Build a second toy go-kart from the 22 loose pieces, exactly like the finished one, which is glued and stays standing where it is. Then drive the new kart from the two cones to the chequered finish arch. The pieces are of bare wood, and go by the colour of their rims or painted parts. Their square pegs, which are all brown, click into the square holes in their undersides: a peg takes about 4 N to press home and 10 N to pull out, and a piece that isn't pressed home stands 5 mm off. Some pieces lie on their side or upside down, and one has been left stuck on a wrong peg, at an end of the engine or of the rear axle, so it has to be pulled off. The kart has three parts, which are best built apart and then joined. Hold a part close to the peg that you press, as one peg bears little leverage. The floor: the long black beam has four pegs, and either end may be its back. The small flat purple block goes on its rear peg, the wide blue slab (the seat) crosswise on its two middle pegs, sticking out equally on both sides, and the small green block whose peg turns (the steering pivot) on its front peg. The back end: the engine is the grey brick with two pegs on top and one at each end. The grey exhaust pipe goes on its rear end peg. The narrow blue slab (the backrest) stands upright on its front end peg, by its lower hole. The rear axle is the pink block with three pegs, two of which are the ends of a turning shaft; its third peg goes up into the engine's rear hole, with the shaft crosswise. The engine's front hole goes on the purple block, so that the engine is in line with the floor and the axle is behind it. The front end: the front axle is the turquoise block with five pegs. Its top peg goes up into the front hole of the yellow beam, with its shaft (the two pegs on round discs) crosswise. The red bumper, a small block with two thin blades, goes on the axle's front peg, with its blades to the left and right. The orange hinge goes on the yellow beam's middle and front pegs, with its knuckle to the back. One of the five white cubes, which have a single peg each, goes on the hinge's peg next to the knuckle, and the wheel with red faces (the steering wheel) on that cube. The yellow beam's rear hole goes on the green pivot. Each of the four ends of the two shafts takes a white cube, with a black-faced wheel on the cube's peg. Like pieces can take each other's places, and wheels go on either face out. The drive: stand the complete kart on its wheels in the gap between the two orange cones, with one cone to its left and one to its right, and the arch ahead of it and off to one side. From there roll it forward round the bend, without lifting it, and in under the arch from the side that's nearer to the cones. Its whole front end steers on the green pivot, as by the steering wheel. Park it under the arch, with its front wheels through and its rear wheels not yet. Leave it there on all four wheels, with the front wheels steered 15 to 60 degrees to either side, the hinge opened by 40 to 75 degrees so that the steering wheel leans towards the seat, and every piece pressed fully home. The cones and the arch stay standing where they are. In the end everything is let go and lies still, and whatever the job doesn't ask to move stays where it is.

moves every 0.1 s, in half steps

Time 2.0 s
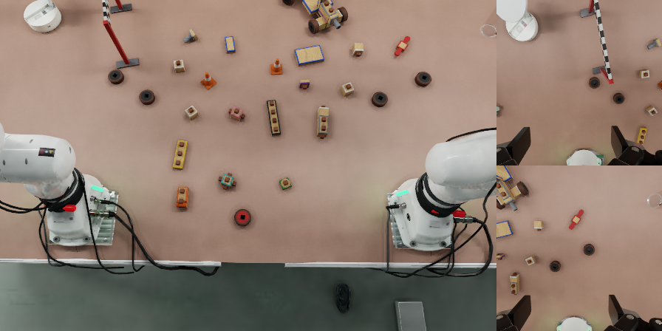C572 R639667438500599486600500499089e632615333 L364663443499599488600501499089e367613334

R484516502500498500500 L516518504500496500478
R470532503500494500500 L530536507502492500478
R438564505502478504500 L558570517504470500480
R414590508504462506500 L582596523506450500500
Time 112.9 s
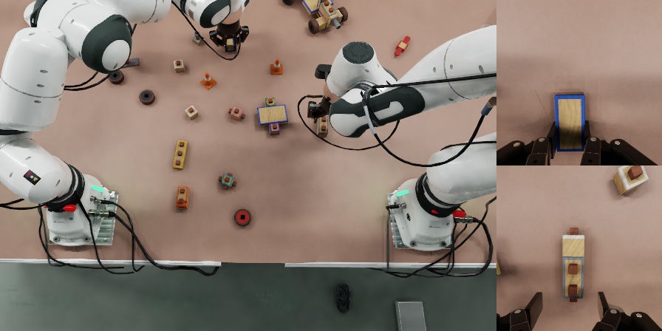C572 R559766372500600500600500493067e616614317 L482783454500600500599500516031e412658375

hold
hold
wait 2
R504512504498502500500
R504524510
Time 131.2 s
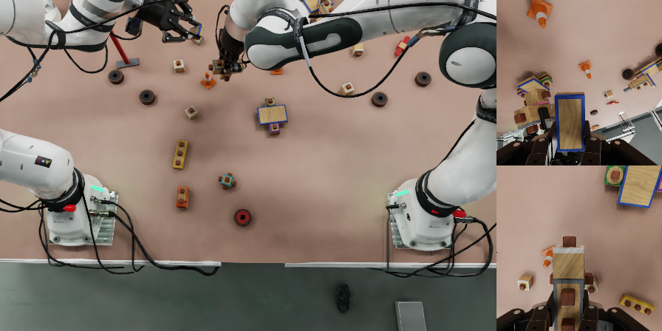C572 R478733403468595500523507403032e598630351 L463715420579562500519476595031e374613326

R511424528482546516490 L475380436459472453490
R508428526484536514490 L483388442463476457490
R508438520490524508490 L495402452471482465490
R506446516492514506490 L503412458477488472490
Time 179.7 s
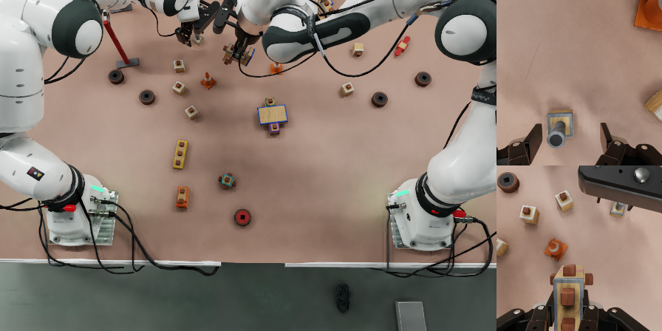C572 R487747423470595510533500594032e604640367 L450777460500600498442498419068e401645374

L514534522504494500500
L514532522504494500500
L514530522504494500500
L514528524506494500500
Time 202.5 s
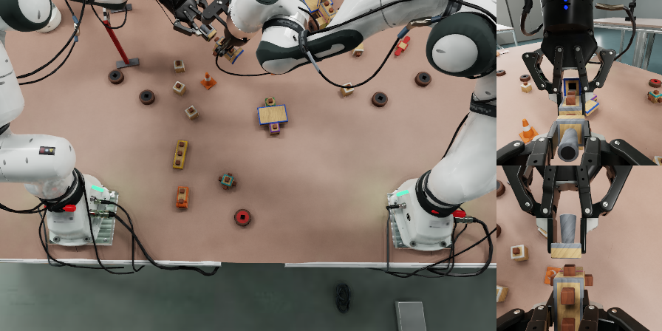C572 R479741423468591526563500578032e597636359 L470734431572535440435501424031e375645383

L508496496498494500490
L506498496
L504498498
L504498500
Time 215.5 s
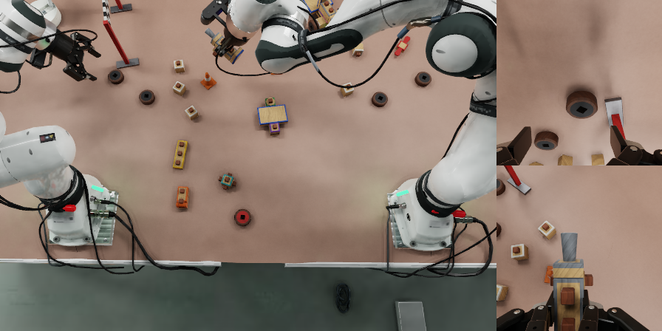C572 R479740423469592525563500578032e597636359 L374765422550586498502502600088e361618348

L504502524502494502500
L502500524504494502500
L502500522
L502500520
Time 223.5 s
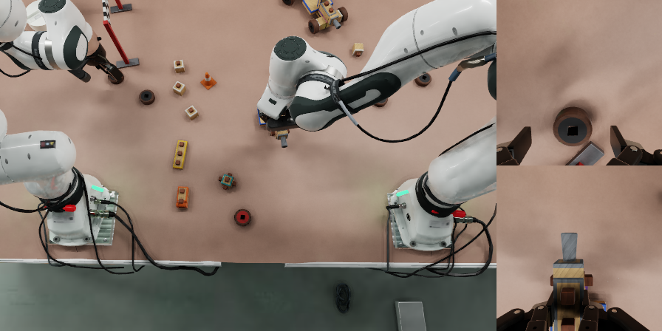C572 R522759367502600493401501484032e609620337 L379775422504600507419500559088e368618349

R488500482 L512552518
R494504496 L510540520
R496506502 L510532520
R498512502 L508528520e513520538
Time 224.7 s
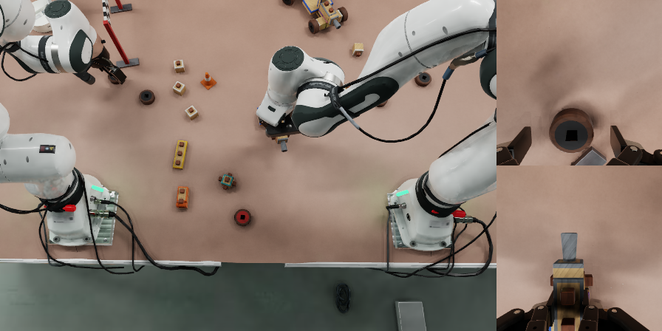C572 R523764366503600495401502484032e607621340 L380780424505600507418500558088e369621355

R482536504496506504490 L504522506
R480530504496506504490 L502514502498502500460
R478524504496504504490 L502504502498502500460
R478522504496504504490 L500498500500502500460
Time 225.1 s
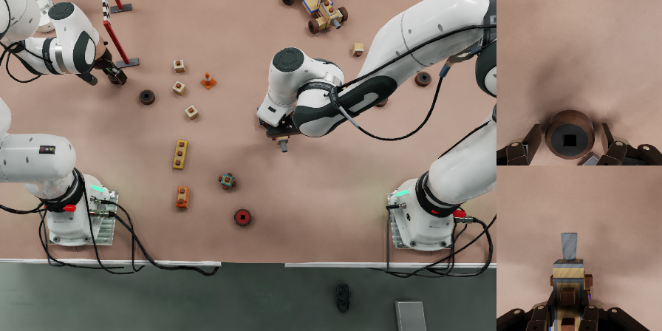C572 R523766366503600495401502485032e606622342 L381783425505600507419501558062e369623359

R478520504498504504490 L500496498500500500460e512498494
R478520504498504504490 L498496496500500500460e512496494
R476520504498504504490 L502496494500500500460
R476520504496504504490 L502496494500500502460
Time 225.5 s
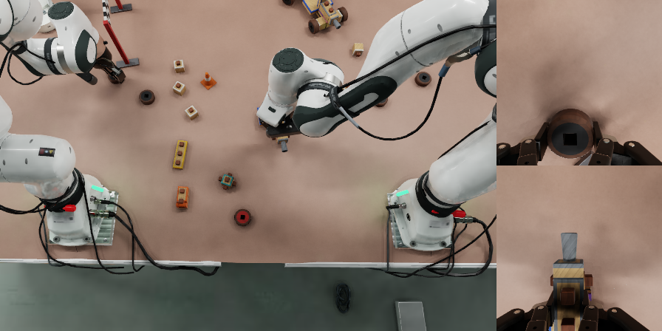C572 R523767367503600495401503485032e606622342 L381783425505600507419500558052e370623359

R476522504496504504490 L500496494500500500460
R478522504496504504490 L500496494
R478522504496504504490 L500496492
R478522504496504504490 L500496492
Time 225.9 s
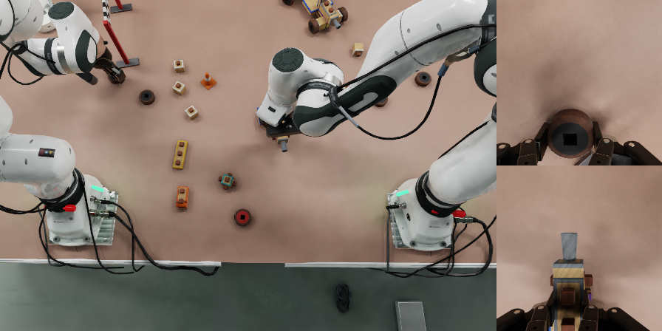C572 R523767367503600495401503485032e606623342 L381783425505600507419500558052e371623359

R476522504496504504490 L500496492
R476520504496504504490 L500496492
R480520502496504504490 L500496492
R484518502496504504490 L500496492
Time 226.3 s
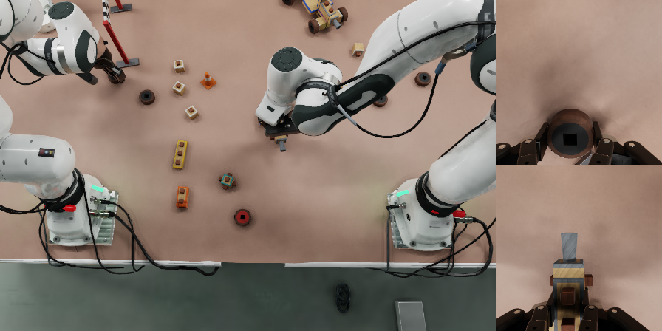C572 R522768368502600495401502485032e605624344 L381783425505600507419500558052e371623359

R486516502 L500496492
R488514502 L500496492
R492510502 L500496492
R494506502 L500496494
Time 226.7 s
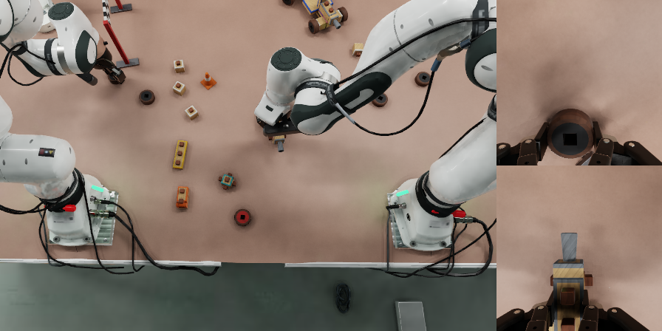C572 R521770368501600493401500486032e605625346 L381783425505600507419500558052e371623359

R496504502 L500496496
R496502502
R496502502 L500496504
R498504502 L500496506
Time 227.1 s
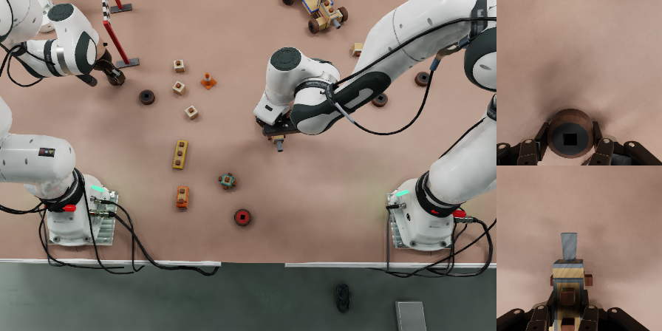C572 R520770368501600493401500486032e604625347 L381783424505600507419501558052e371623358

R498504502 L500496506
R500504502 L500498506
L500498504
L500500504
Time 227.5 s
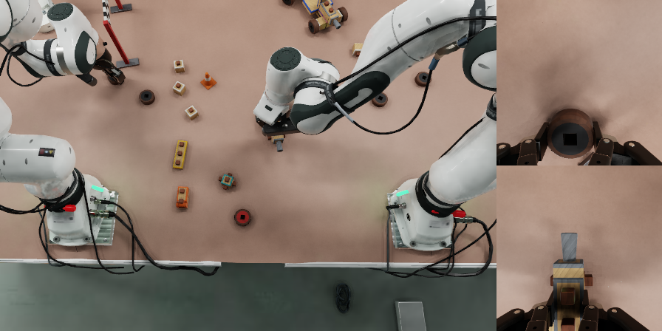C572 R520771368501600493401500487032e604626347 L381783424505600507419500558052e371623358

R500502500
hold
R500502500
R500504500
R500504500
R500506500
R500506502
R500504500
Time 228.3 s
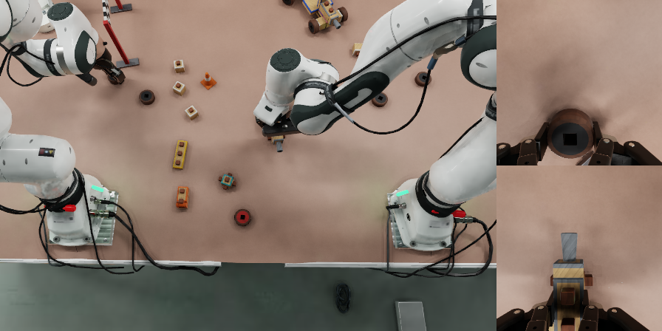C572 R520772368501600493401500487032e604626348 L381783424505600507419500558052e371623358

hold
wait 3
R500504500
R500508498
R500514498
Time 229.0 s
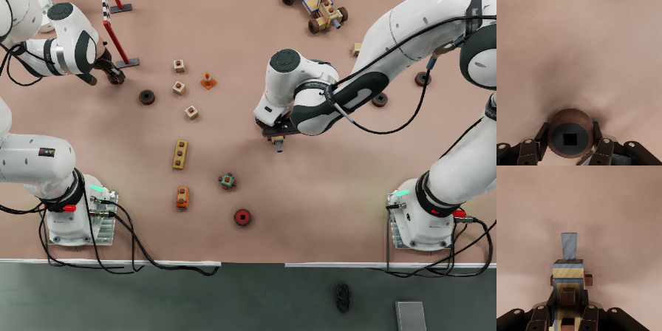C572 R520772368501600494401500487032e603626348 L381783424506600507419500558052e370623358

R500518498
R500522498
R502524498
R502520498
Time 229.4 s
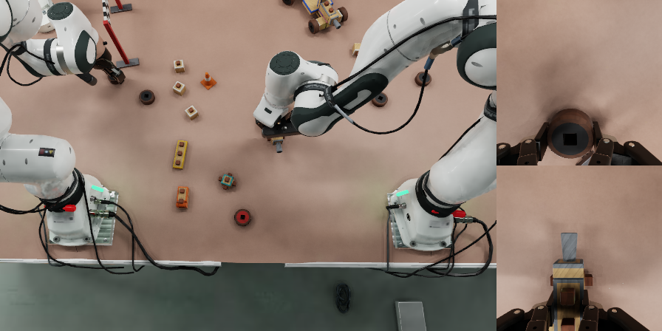C572 R520773369501600494401500487032e603627349 L381783424506600507419500558052e370622358

R502518496
R502518496
R502518496
R502518496
R502518496
R502518496
R502518496
R502518496 L500484500
R502518496 L500466500
R502518496 L502440494500504502490
R502518496 L504414488500506502490
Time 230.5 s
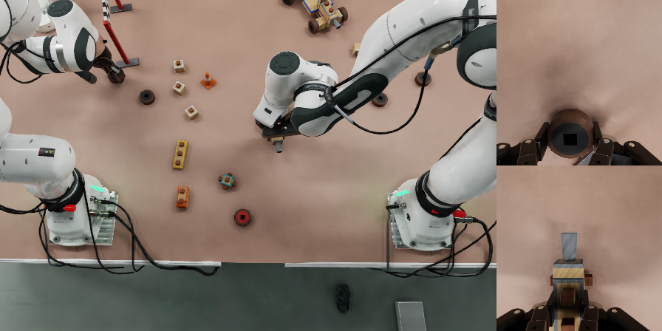C572 R520773369501600495401500487032e603627349 L381781425506600506419501559052e371621356

R502518496 L517406456500524502490
R502518496 L529408423502542504490
R502518496 L552422393502562504490
R502518496 L570436373504572504490
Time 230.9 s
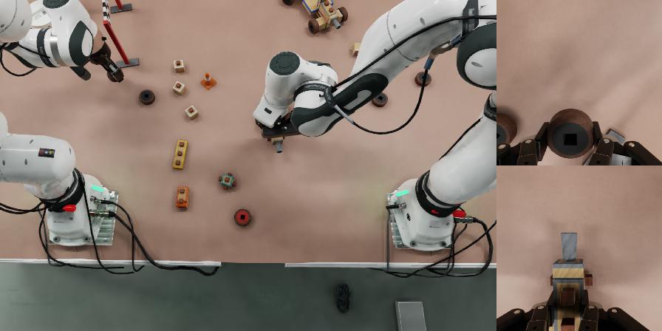C572 R520773369501600495401500487032e603627349 L387771418506600503433502574052e371616343

R502518496 L592444380504578502490
R502518496 L604446394504580502490
R502518496 L617446418504580500490
R502518496 L623448438504580500490
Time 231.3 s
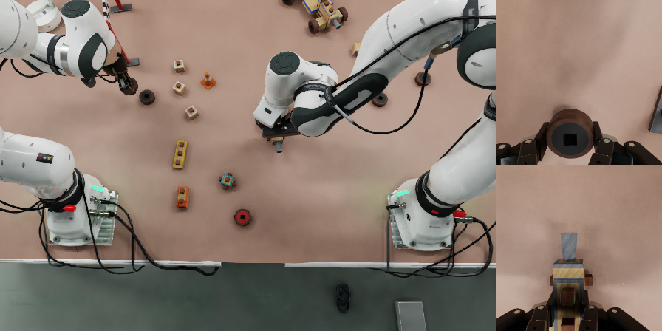C572 R520773369501600495401500487032e603627349 L403765404506600500468502595052e374613330

R502518496 L627450460502582498490
R502518496 L630454476502582498490
R502518496 L630456502502580496490
R502518496 L628462518502576496490
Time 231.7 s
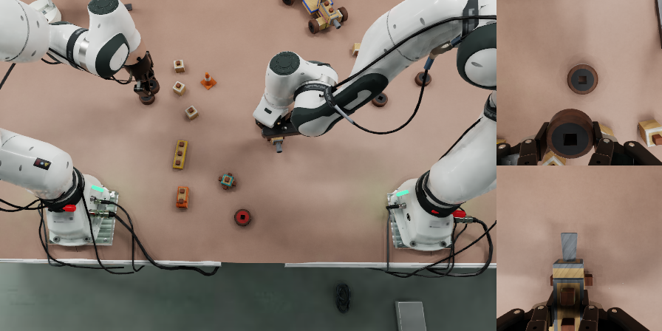C572 R520773369501600495401500487032e603627349 L423758401507600498509501600052e376613327

R502518496 L617474530500570496490
R502518496 L605490538498564498490
R502516496 L589510542498552500490
R502518496 L577522543498542500490
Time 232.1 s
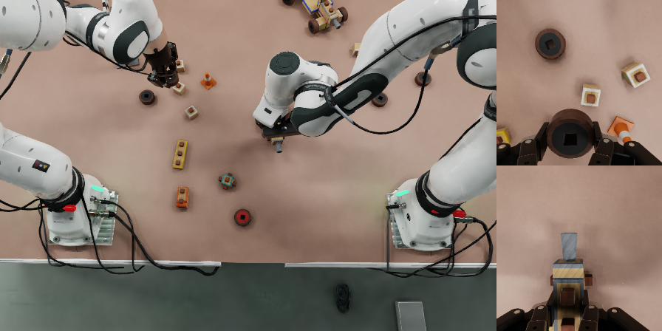C572 R520773369501600495401500487032e603627349 L438754405509600496538500592052e379614333

R502518496 L555542531498528500490
R502516496 L534556519498520500490
R502516496 L518554510500512502490
R502518496 L512546508504508502490
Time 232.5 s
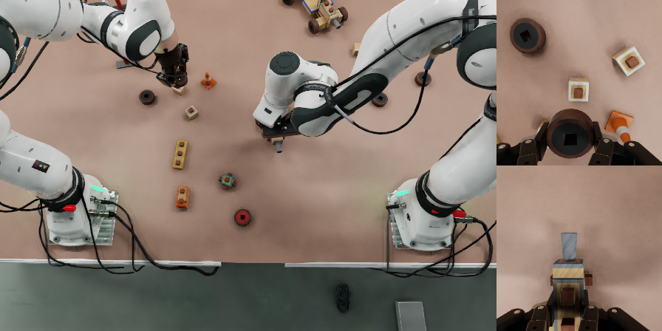C572 R520773369501600495401500487032e603627349 L443761407508599493546502589052e383617342

R502518496 L508528508504506500490
R502516496 L508512508506504500490
R502516496 L506502508506504500490
R502516496 L506498508506504500490
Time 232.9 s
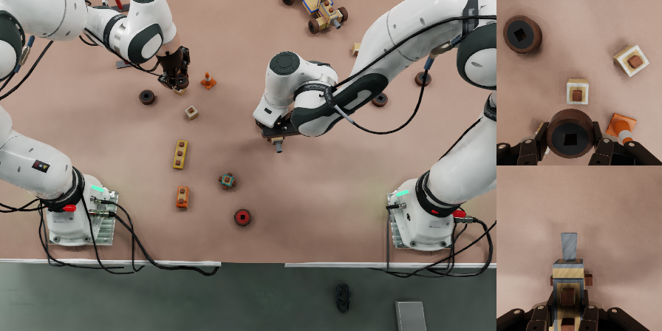C572 R520773369501600495401500487032e603627349 L443763407508599493547502588052e384618345

R502516496 L506498506506504500490
R502516496 L506500506506504500490
R502516496 L504500504
R502516496
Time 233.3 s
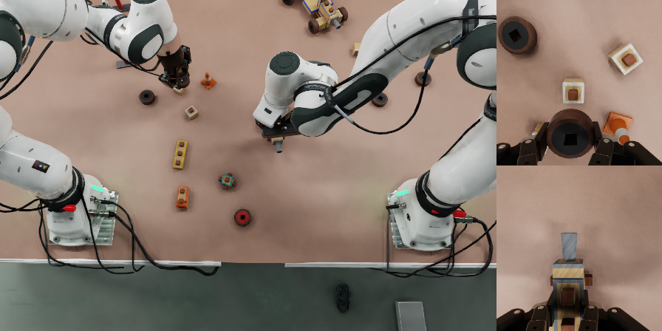C572 R520773369501600495401500487032e603627349 L444763408509599495548500588052e384618345

R502516496
R502516496
R502516496 L496502498
R502516496 L496502498
R502516496 L496502498
R502516496
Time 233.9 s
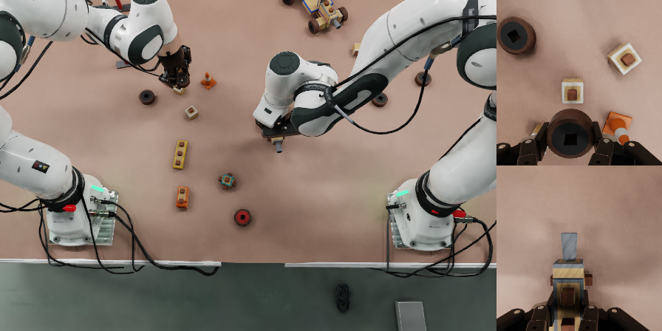C572 R520773369501600495401500487032e603627349 L444763408509600495549500587052e384618345

R502516496
R502516496
R502516496
R502516496
R502516496
R502516496 L488504506
R502516496 L478508512
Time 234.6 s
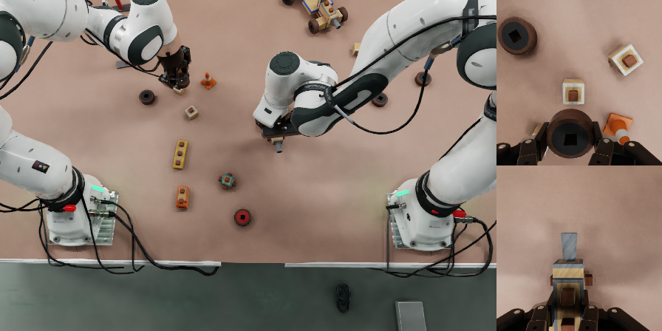C572 R520773369501600495401500487032e603627349 L443764409508600495548500588052e384618345

R502516496 L468512519500502500490
R502516496 L462514523
R502516496 L470522517498506500490
R502516496 L482530512498506498490
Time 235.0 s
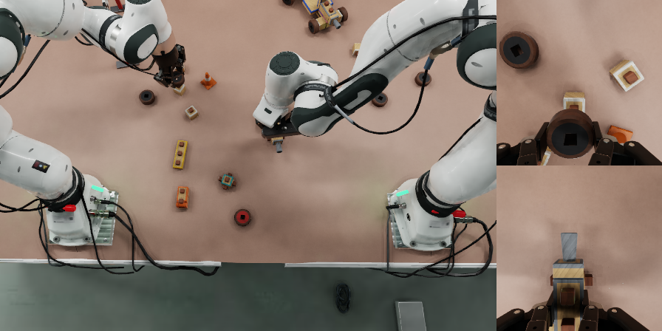C572 R520773369501600495401500487032e603627349 L439765411508600496547500588052e383618346

R502516496 L492532506498506498490
R502516496 L498532504498506498490
R502516496 L498526504498506498490
R502516496 L498520506500506498490
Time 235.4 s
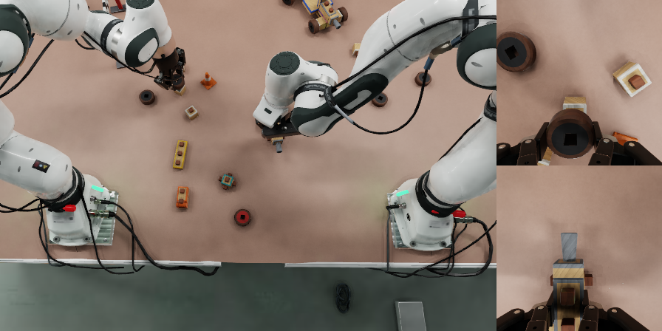C572 R520773369501600495401500487032e603627349 L439769411508600495547501588052e384620349

R502516496 L498512506500506498490
R502516496 L496508506500506500490
R502516496 L496506506
R502516496 L496504506
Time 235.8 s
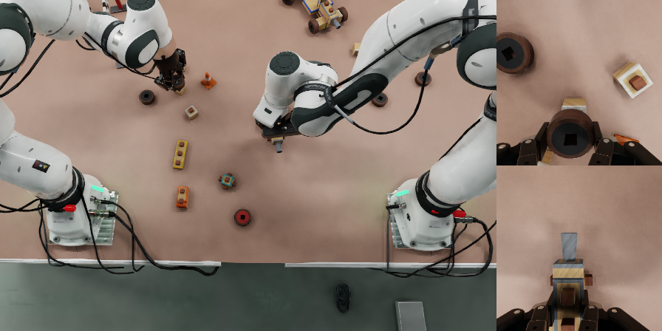C572 R520773369501600495401500487032e603627349 L438770411508600495548500588052e384620350

R502516496 L498506506
R502516496 L498506506
R502516496 L498506506
R502516496 L500506506
R502516496 L500504506
